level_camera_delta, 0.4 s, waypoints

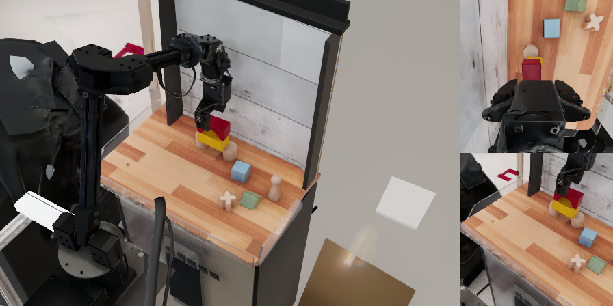R -37 732 773, -1 100 -1, -46 -1 -89, 55. Camera 843, 0 74 68, 100 0 0

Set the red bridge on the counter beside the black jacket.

R502534502501501500501
